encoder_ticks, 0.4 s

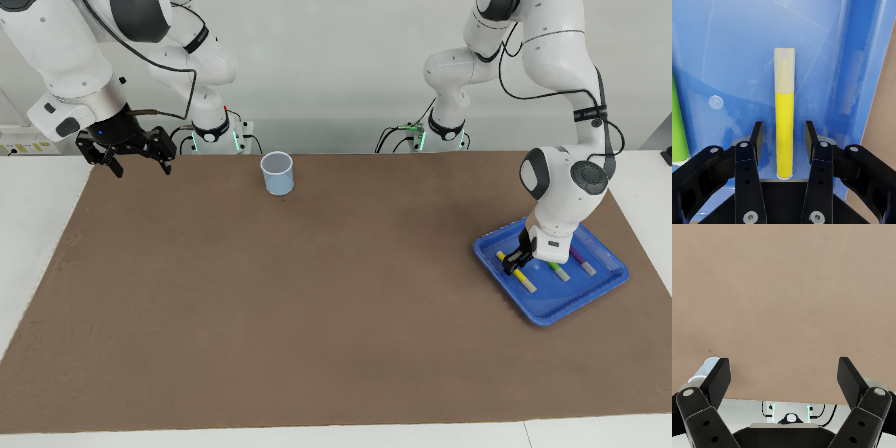R joints -3 0 5 -92 1 88 1, 535 -370 331, -7 2 -100, 4 -100 -2, 88. L joints 7 16 -6 -117 2 133 -25, 588 459 20, 0 0 -100, 46 -89 0, 43. Camera 1051 -32 875, -58 3 -81, 4 100 2
2014,2044,2106,1004,2061,3046,2062,88,2126,2227,1979,716,2067,3565,1768,43

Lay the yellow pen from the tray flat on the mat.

2014,2044,2106,1004,2061,3046,2062,88,2127,2233,1980,711,2067,3579,1770,1
